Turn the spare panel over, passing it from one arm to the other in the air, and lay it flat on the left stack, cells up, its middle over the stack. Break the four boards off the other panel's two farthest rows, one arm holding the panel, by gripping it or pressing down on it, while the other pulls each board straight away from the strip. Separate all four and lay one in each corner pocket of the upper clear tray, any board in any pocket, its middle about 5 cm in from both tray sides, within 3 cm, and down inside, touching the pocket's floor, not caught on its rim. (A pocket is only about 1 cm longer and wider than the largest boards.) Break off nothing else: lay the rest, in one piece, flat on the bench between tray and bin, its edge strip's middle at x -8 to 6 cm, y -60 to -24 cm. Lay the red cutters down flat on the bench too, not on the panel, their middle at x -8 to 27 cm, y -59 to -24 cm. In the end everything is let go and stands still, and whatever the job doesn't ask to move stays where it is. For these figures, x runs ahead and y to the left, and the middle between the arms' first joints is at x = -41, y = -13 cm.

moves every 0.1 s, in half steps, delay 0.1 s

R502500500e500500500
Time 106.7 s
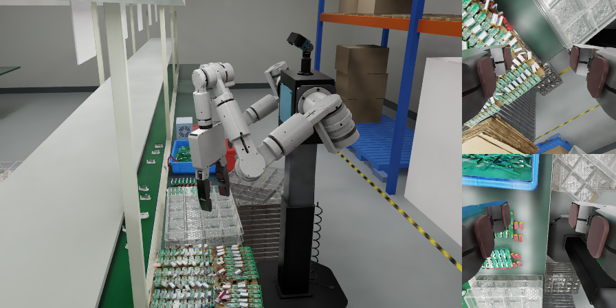C520 R482693805500600501600500509101e506647764 L485668583510599503556492583102e516624558

R510506499501504494500e502500498
R518508500501508488500e500500498 L500496502
R526510501502510484500e500500498
R532512502504514480500e500498498
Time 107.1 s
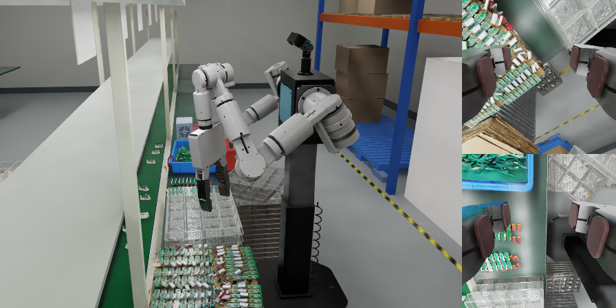C520 R484693806505600502600495504101e506647764 L485668583510599503556492583102e516624558

R538512504505518476500e500498498
R544512507507520473500e500496498
R549508507511522469500e500498498
R551504510514522465500e500496498
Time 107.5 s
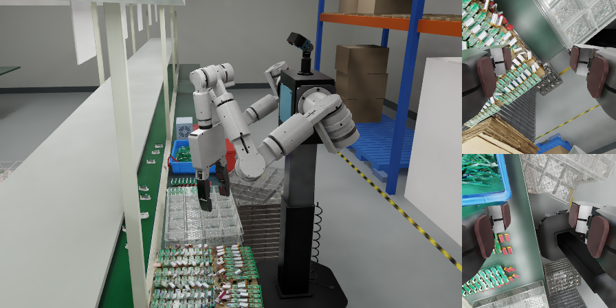C520 R492695808523597505597478488101e506646764 L485668583510599503556492583102e516624558

R553502512516524464500e498496498
R553498514520522464500e500496498
R552490518526520463500e500498496
R548484519530518463500e500496496
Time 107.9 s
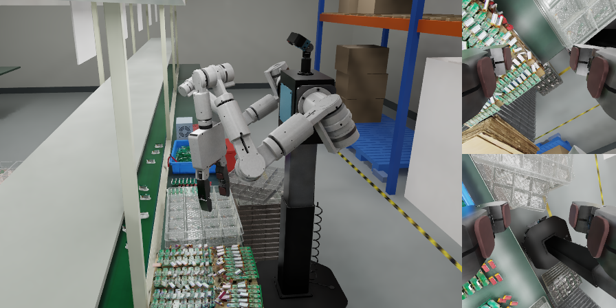C520 R503695812549587511583458465101e505645764 L485668583510599503556492583102e516624558

R540480524534514466500e500496496
R531476526538508466500e500496498
R521474528540504468500e500496498
R511472529543500471500e498494498
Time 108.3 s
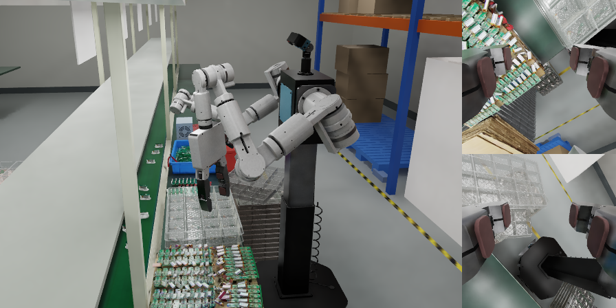C520 R511690818570566526566452443101e505644764 L485668583510599503556492583102e516624558

R497472528545494475500e498496498
R481474528544486481500e498496498
R467478529544480487500e500496498
R453482523543476493500e498496498
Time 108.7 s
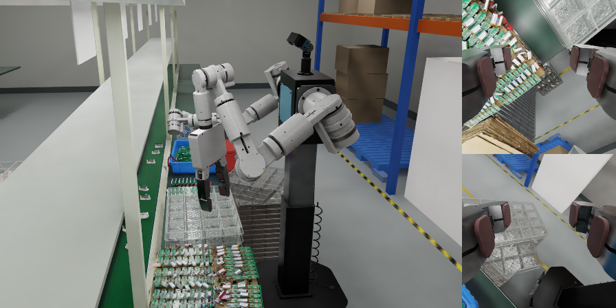C520 R509683826577541549563465430101e504643764 L485668583510599503556492583102e516624558

R442490516538472498500e498496500
R431500506534466504500e500496498
R420506497531462509500e500496498
R413516484527460515500e498494500
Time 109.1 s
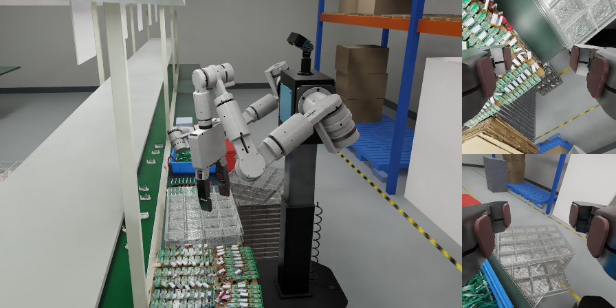C520 R495681829563524574578488438101e504642764 L485668583510599503556492583102e516624558

R410522474520460520500e498494500
R408526462513460526500e500496498
R407532448507458529500e500498500
R413540434501460530500e500498498
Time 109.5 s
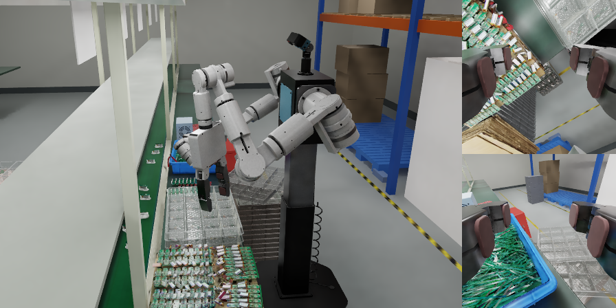C520 R474685824534520592592513464101e503640764 L485668583510599503556492583102e516624558

R420540425495462532500e500496496
R423530417492464533500e500500502
R432534408486468533500e500496496
R440526407482470532500e500500500
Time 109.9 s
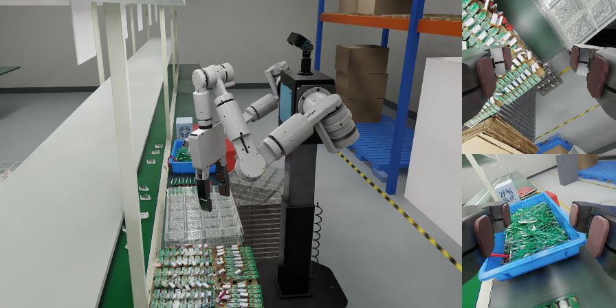C520 R456693808502528596592537488101e503640764 L485668583510599503556492583102e516624558

R448522404481472530500e498502504
R458522403479476528500e500498498
R464514409477480526500e500498498
R471512414477482522500e500500500
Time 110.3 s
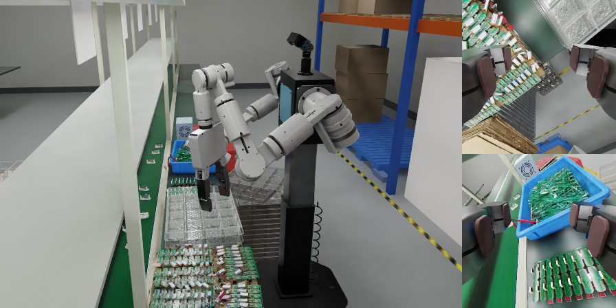C520 R444697789476539589582557497101e502639764 L485668583510599503556492583102e516624558

R480508425480486520500e502500498
R487504436482488516500e502500498
R490504447487490513500e502500496
R494504461489494509500e503500494
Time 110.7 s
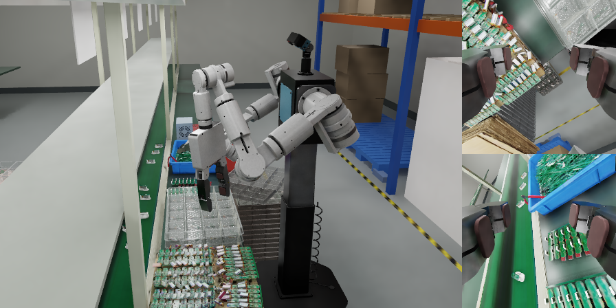C520 R439698774461546580573569496101e502639765 L485668583510599503556492583102e516624558

R501502476494496503500e502500496
R503502488e502500496
R503502492
R505502494
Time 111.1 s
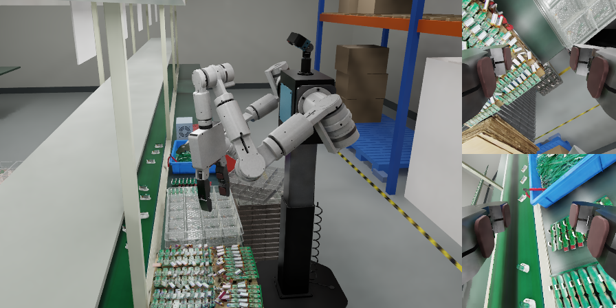C520 R438698771458548577571571494101e502639765 L485668583510599503556492583102e516624558

R505502494
R505504494
R504504496
hold
hold
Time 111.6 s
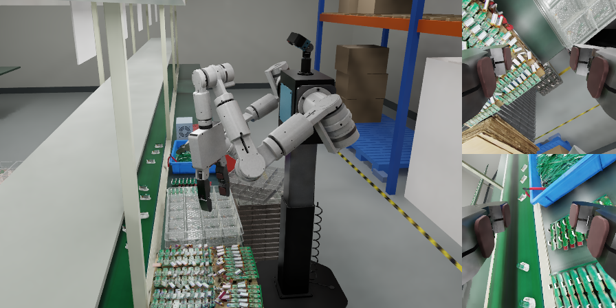C520 R438698770458548577571571495101e502639764 L485668583510599503556492583102e516624558

R500506498496502500500e500500500
R500520496488508501500e497500506
R503538492476514499500e493500513
R504550484464522500500e487500523
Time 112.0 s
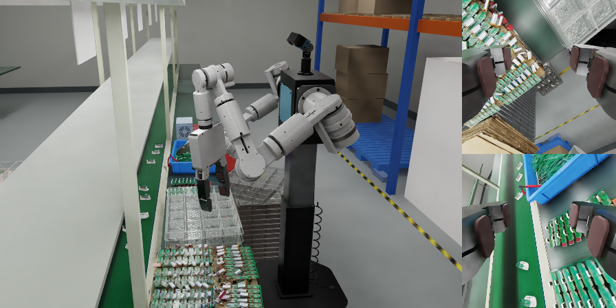C520 R438701769461553575570570487101e501639765 L485668583510599503556492583102e516624558

R502558478456530499500e485500527
R504562468450534498500e482500532
R503560458446540500500e482502536
R500554450444544500500e484504536
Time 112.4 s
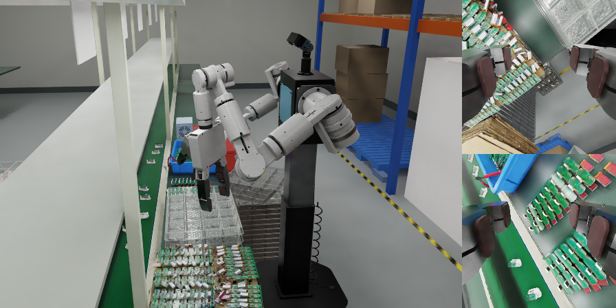C520 R439714762477577559562559448101e498639771 L485668583510599503556492583102e516624558

R496542441446546498500e486504535
R491530439448546496500e486502533
R484518440452544497500e488504533
R482508446456542497500e491506531
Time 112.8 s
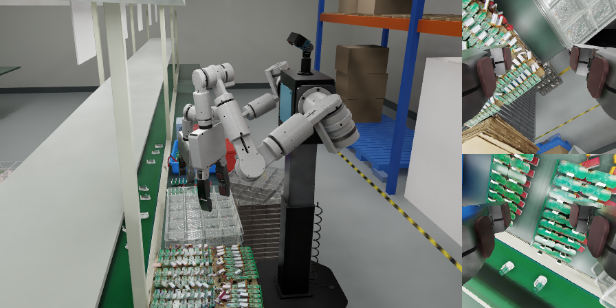C520 R437722749493596529537529412101e495640778 L485668583510599503556492583102e516624558

R483500454464536496500e493506525
R486498466474526497500e496504518
R492498481486514498500e499504510
R496498496496506500500e500500504
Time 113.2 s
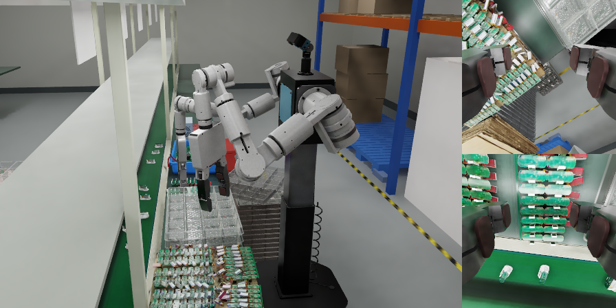C520 R434723740499600506516507401101e494641783 L485668583510599503556492583102e516624558

hold
hold
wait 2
R498506498500500500488
R496514498500500500488
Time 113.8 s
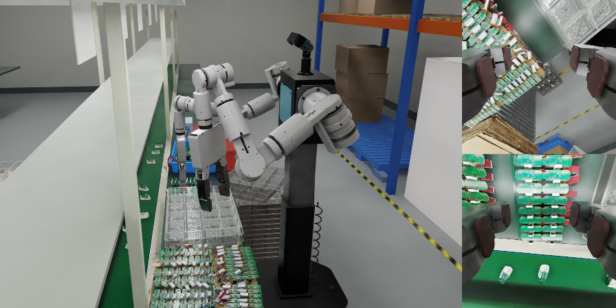C520 R434723740499600505514505401093e494641783 L485668583510599503556492583102e516624558

R496514498
R498512498
R498512498
R498510498
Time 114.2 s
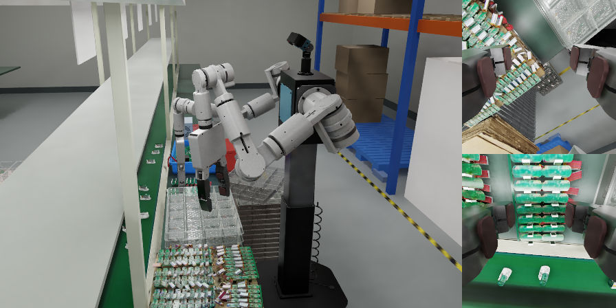C520 R433726740499600505513505401089e494641783 L485668583510599503556492583102e516624558

R498510498e495496510
R498508498e495494511
R498506504
R498506502
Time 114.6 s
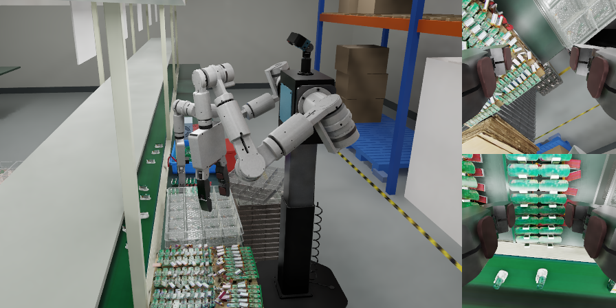C520 R433728738499600505514505401089e494641783 L485668583510599503556492583102e516624558

R498506500
R500506500
R500506500
R500506500
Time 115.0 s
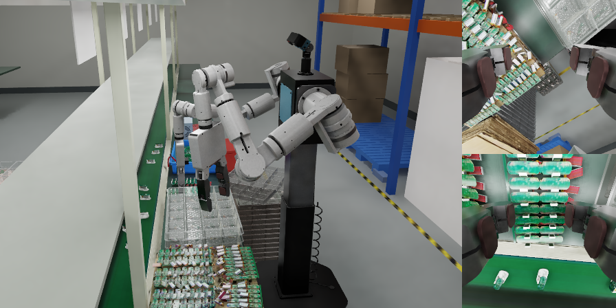C520 R432729739499600505513505401089e494641784 L485668583510599503556492583102e516624558

R500504500
R500504500
R500504500
R500506500e495498510
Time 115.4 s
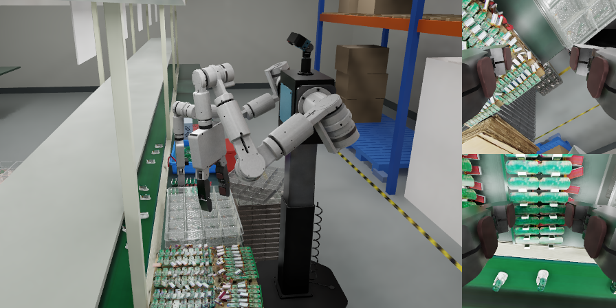C520 R432730738499600505513505401089e494641784 L485668583510599503556492583102e516624558

R500506500e495496511
R500504504
R498504502
R500504500
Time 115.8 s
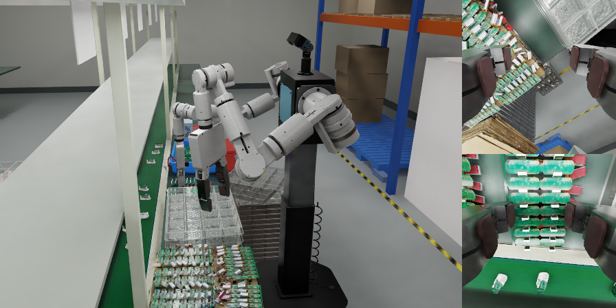C520 R432731739499600505514505401089e493641785 L485668583510599503556492583102e516624558

R500504500
hold
hold
hold
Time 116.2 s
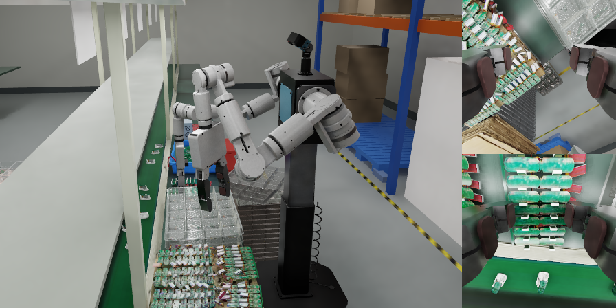C520 R432731739499600505514505401089e493641785 L485668583510599503556492583102e516624558

hold
R502502500500500500493
R502504500500500500493
R502504502
hold
R500502500500500500494
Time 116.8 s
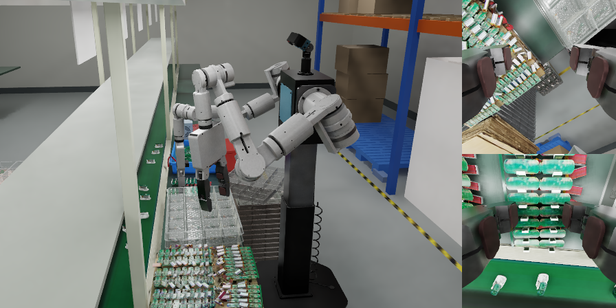C520 R433732739499600505514505401081e494641785 L485668583510599503556492583102e516624558

R500502500500500500493
R500504500
R500504500
R500504500
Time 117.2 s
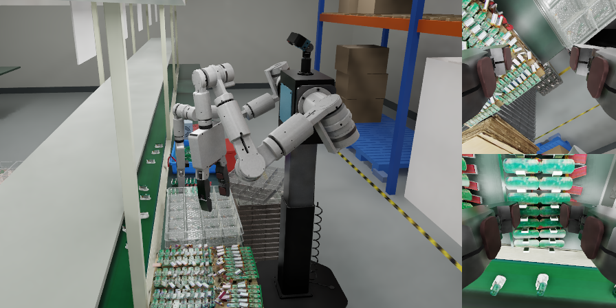C520 R433732739499600505514505401073e494641785 L485668583510599503556492583102e516624558

hold
R500502500500500500494
R500504500500500500494
R500504500
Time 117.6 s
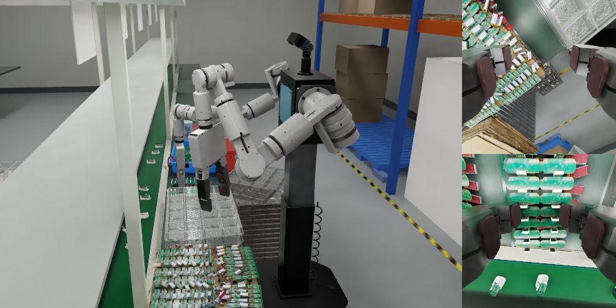C520 R433733739499600505514505401066e494641785 L485668583510599503556492583102e516624558

R500504500500500500496
R500504500498500500493
Re497498510
R502502500500500500509
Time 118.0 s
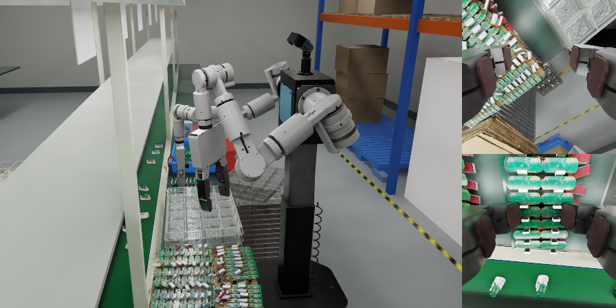C520 R432733739499600504514505401056e494642785 L485668583510599503556492583102e516624558

hold
hold
R500502500500500500506
hold
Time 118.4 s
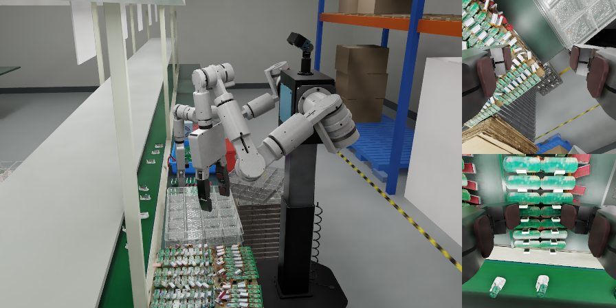C520 R432734739499600505514505401056e493641786 L485668583510599503556492583102e516624558

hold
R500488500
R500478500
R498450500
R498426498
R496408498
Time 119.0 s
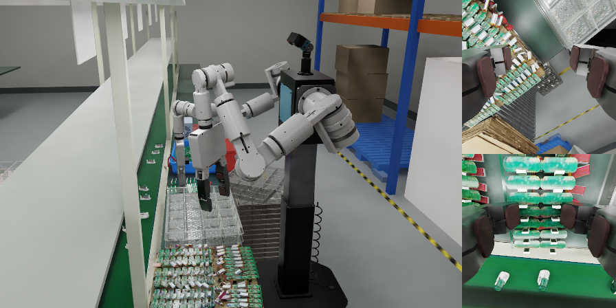C520 R433726740499600505514505401057e492638786 L485668583510599503556492583102e516624558

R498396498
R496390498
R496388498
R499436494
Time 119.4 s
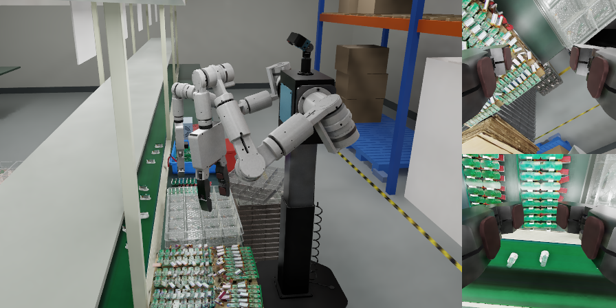C520 R431704741498600506513506401055e489630783 L485668583510599503556492583102e516624558

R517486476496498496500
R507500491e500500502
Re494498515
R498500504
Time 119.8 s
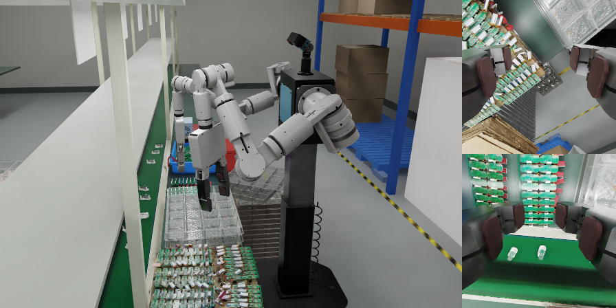C520 R433699738499600505515505401056e492630773 L485668583510599503556492583102e516624558

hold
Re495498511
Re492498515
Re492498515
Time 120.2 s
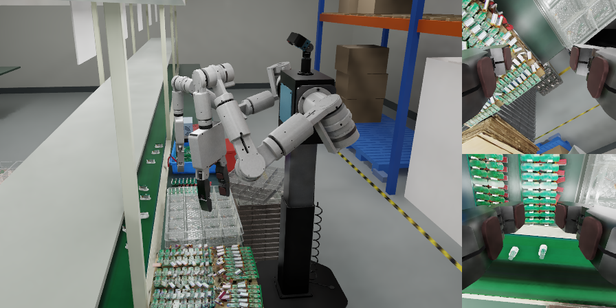C520 R433699739499600505514505401056e492631773 L485668583510599503556492583102e516624558

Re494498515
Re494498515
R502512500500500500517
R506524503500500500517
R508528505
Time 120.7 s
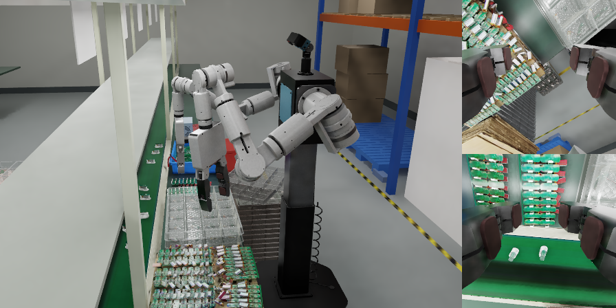C520 R433701739499600505514505401070e493632773 L485668583510599503556492583102e516624558

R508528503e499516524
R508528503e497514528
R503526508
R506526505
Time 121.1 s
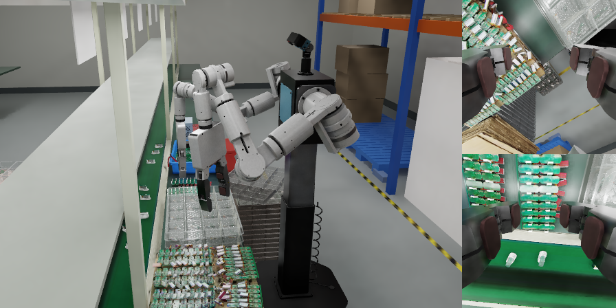C520 R435706739499600505515505401071e493636776 L485668583510599503556492583102e516624558

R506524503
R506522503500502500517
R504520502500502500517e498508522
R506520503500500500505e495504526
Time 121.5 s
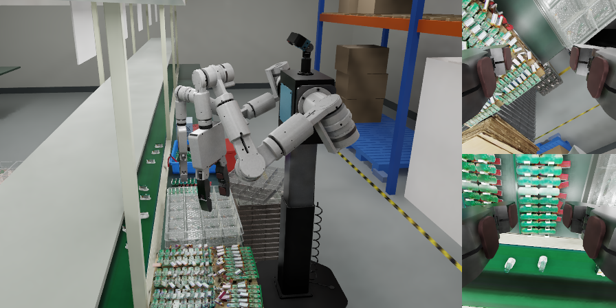C520 R436711739499600504514505401085e495639778 L485668583510599503556492583102e516624558

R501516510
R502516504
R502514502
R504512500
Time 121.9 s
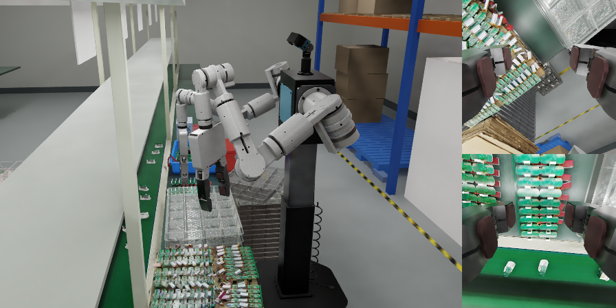C520 R437715740499600505514505401088e494641781 L485668583510599503556492583102e516624558

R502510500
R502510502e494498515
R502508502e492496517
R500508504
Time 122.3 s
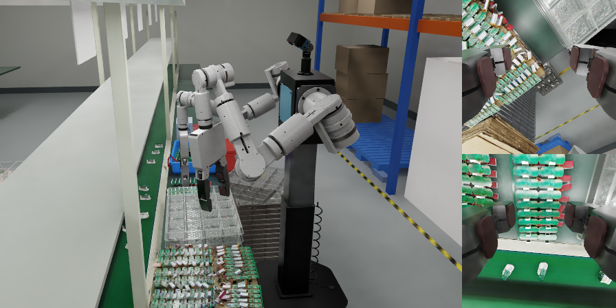C520 R437717740499600504514505401087e495642783 L485668583510599503556492583102e516624558

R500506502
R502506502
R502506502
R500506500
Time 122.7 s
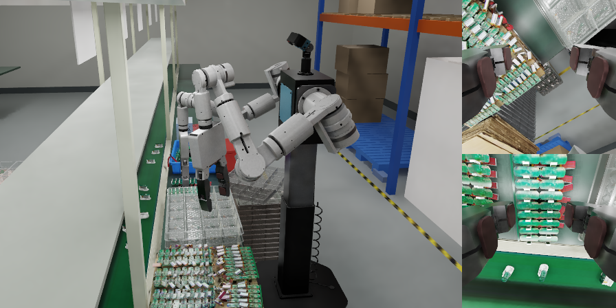C520 R438719740499600505514505401087e494643784 L485668583510599503556492583102e516624558

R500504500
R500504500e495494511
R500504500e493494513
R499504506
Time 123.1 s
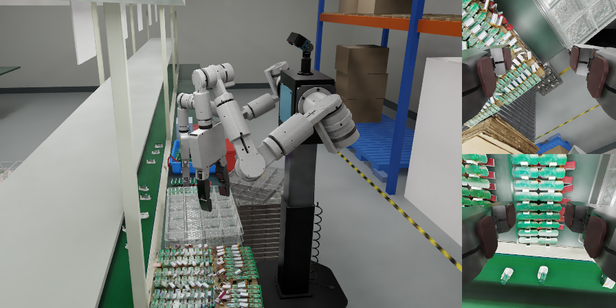C520 R438720740499600505514505401087e494643785 L485668583510599503556492583102e516624558

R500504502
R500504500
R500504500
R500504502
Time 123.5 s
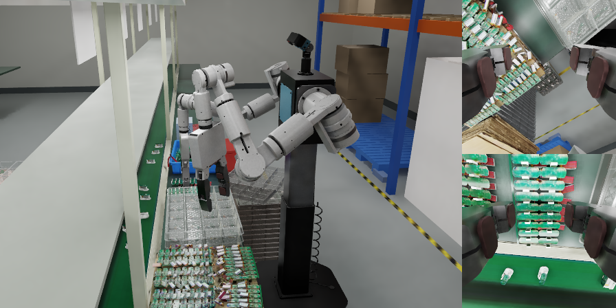C520 R438721740499600505514505401087e494643786 L485668583510599503556492583102e516624558

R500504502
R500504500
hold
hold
